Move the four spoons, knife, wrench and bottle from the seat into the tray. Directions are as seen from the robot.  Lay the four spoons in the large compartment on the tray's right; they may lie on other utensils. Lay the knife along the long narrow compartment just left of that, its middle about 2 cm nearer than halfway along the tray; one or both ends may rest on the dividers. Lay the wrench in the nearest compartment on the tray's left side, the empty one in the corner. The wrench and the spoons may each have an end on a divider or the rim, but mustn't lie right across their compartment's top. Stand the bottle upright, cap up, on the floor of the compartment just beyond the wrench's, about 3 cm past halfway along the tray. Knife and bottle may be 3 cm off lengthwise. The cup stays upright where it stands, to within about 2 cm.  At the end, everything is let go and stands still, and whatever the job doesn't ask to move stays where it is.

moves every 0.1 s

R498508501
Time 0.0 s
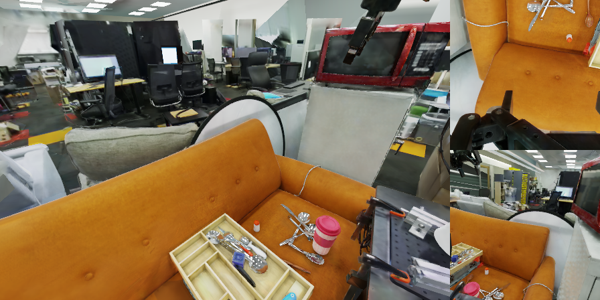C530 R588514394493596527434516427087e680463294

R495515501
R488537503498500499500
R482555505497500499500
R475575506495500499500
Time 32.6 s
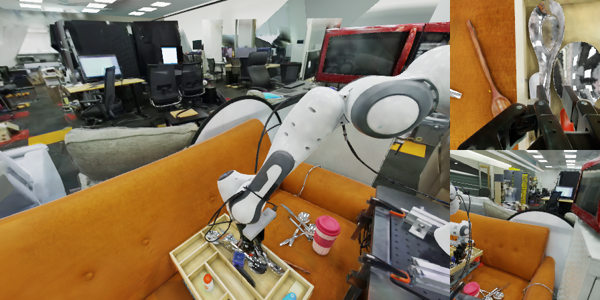C530 R525679354533590472423509437023e578530348

R501499500
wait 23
R500492501
R500486501
R501471501501498502500
R503458502502497503500
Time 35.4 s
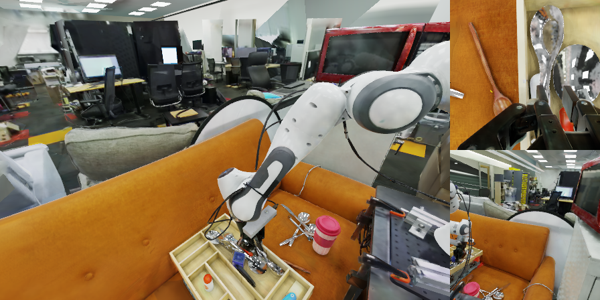C530 R525677354533590472423509437023e579528348

R513449507503494506500
R523446513505492509500
R542466523506488513505
R557487530506486516505
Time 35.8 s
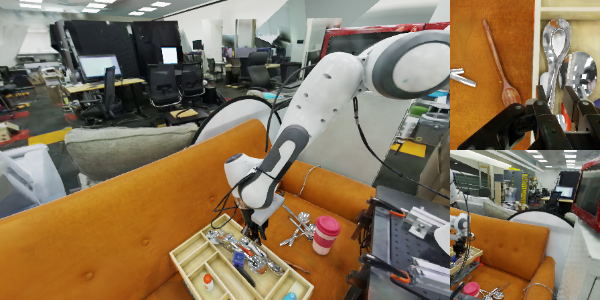C530 R530663358526594478427504432027e583511349

R565518532506483519506
R566541531505481520500
R556559524504480521500
R543571517503480521500
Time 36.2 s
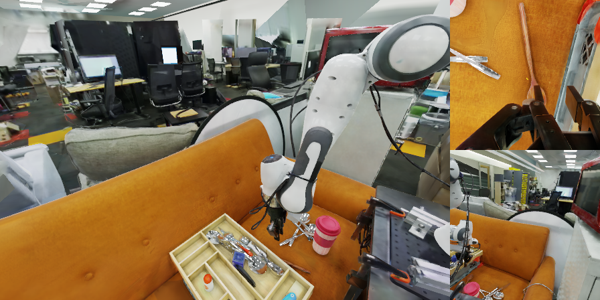C530 R550673367511598485441495420031e589508357

R525575510502484517500
R512577505501488514500
R499564503501492509500
R490552503501495507500
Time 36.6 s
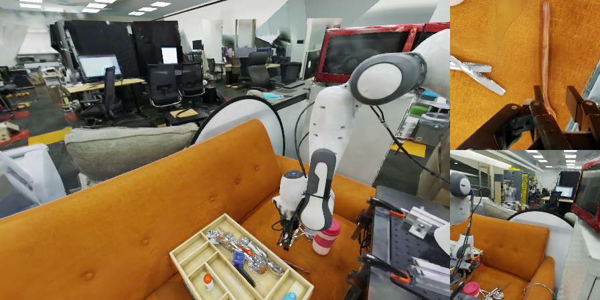C530 R559690367502599486451489414031e590522366

R484535505501497505500
R483522507501498504500
R486514509502498503500
R489511509502499502500
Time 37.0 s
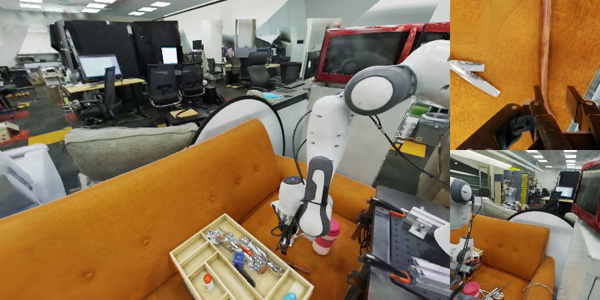C530 R557695367500599486452488413031e590527367

R491510508
R493511507
R494510506
R497509504
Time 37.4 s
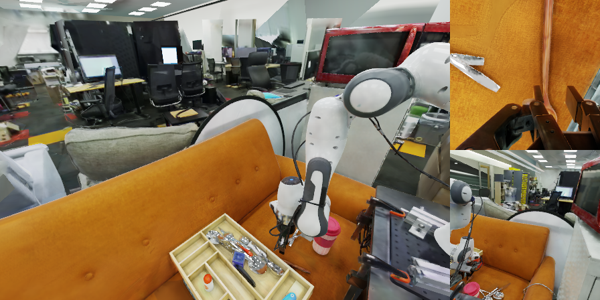C530 R555696368499599487452488413031e589529367

R499506503
R500503503
R501500502
R501498502
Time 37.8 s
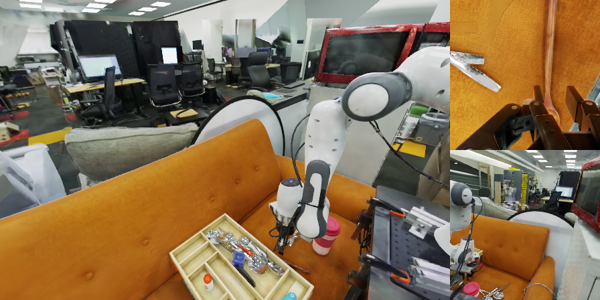C530 R555698368498599487453488413031e589531367

R501497501
R501497500
R500497499
R500497499
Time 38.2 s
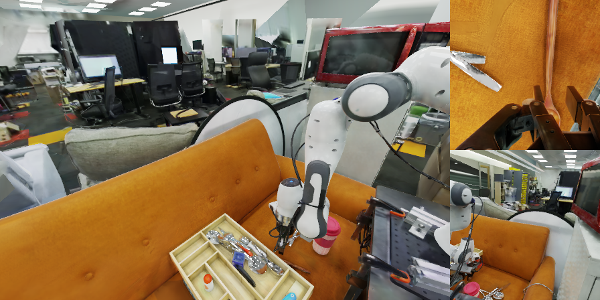C530 R555698369498599487453488413031e589531367

R501497500
R501497500
R501497501
R501497500
R501497500
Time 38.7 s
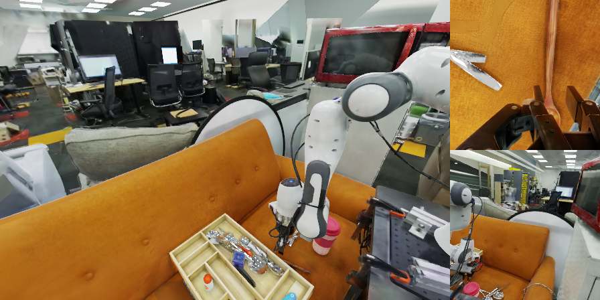C530 R554698369498599488453488412031e589531367

R501498499
R502498498
R502499498
R502499498
R502499499
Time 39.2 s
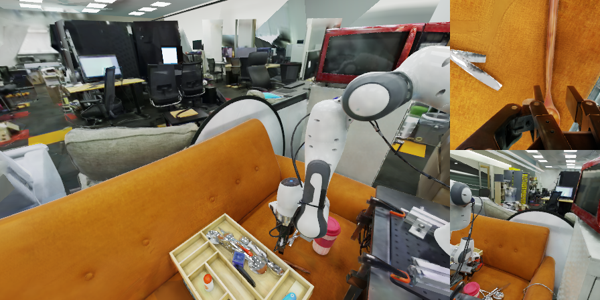C530 R555698369498599488453488412031e589530367

hold
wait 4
R500508497
R500516495
R500528492499501500500
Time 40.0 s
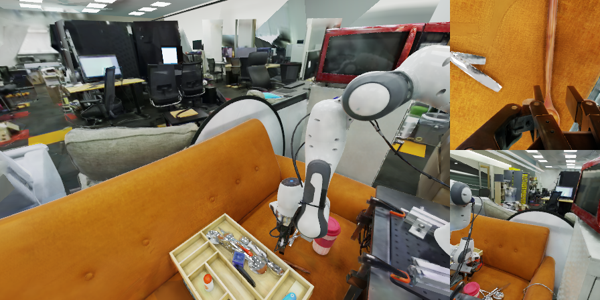C530 R555698368499599487453488413031e589531367

R499540490
R496543492
R493541494
R492534497
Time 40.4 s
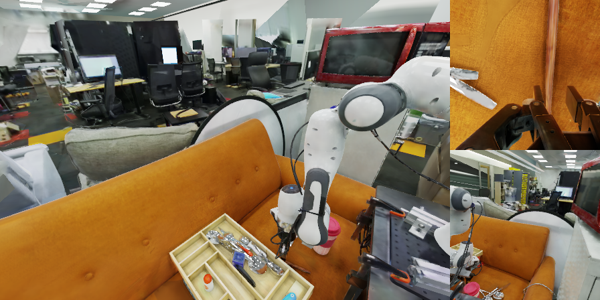C530 R557705366500599486453488413031e588537366

R491527499
R491522500
R491519500
R492517500
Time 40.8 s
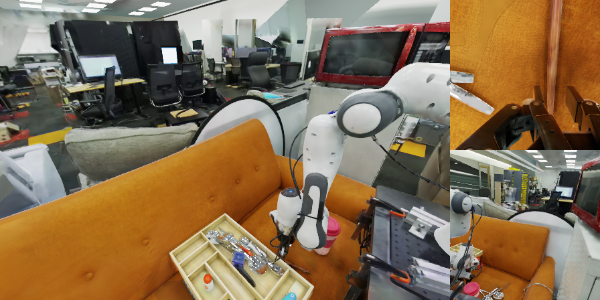C530 R556709365500599486453488413031e588541366

R493516500
R494516499
R494516499
R494515499
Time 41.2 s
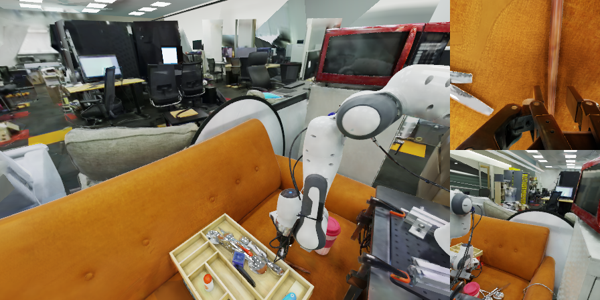C530 R556710365500599486453488413031e588542366

R494514499
R494513499
R494512499
R495511499
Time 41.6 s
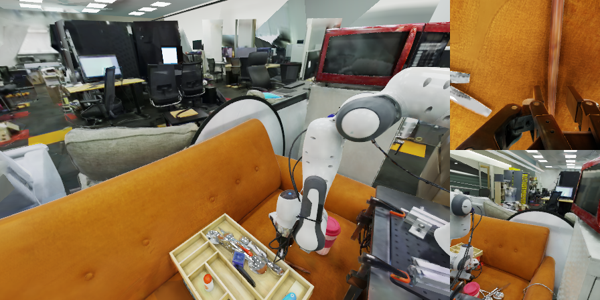C530 R556711365499599486453488413031e588543366

R496509499
R498505500
R499502501
hold
hold
R499500500
R500499500
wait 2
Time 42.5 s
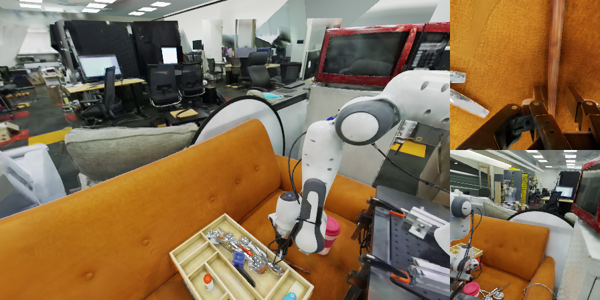C530 R555713365498599487452488413031e588545365

R500499500500501500469
R500499500500501500469
R501498499500501500473
R502498498500501500483
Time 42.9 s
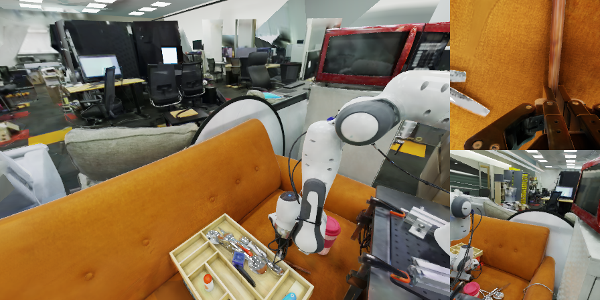C530 R554713366498599487452488413009e588545365

R502498498500500500491
R502498498500500500492
R502498498500500500492
R502498498
R502498498
R502498498
R502498498
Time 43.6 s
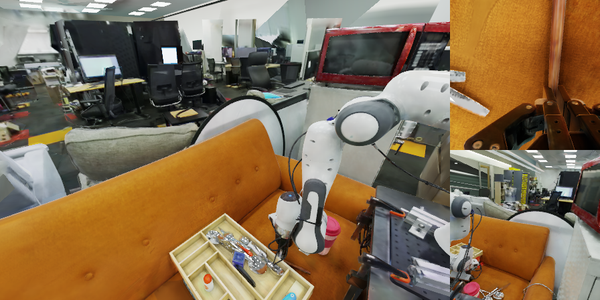C530 R554713366498599487452488413009e588546365

R502495499
R502493500
R502486501
R502478502
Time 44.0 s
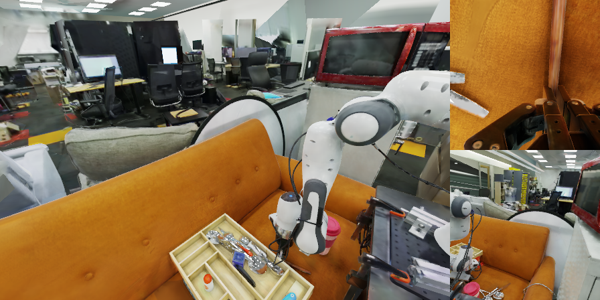C530 R554713365497599488452488413009e588545365

R502468504
R501460506
R502457506
R503457506
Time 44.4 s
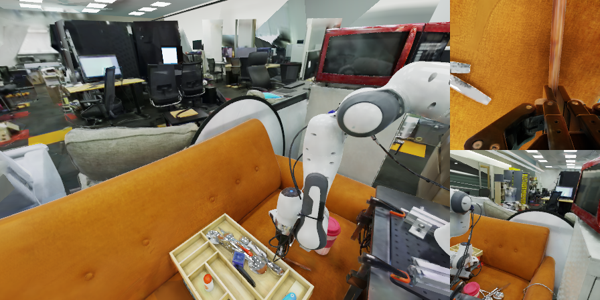C530 R554707366497599488452488413009e588540365

R505463505
R506469505
R507475504
R507480503
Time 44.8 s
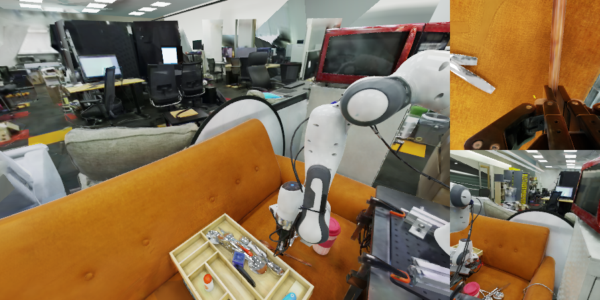C530 R554700367497599489452488413009e588533365

R506485503
R504487503
R503489503
R503490503
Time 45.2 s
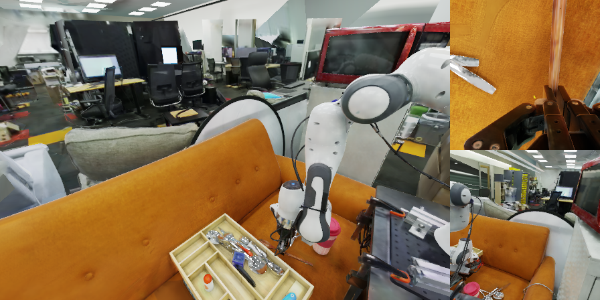C530 R554699366497599488452488413009e588531365

R503490503
R503490503
R502492502
R501495500
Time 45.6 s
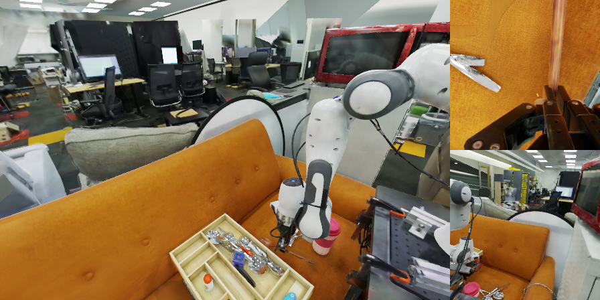C530 R555696368498599488451488413009e589529366

R500498498
R499501497
R499503498
R499503499
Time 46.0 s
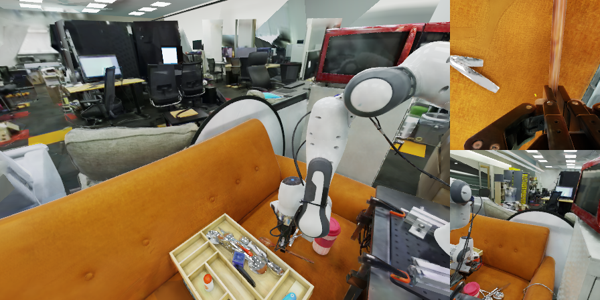C530 R555695367498599487451488414009e589528366

R500503501
R500503501
R500503501
R500503501
R500503501
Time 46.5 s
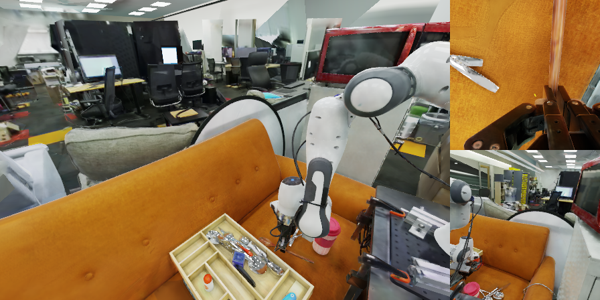C530 R555695367498599487452488413009e589528366

R500503501
R500503501
R499503501
R498502501
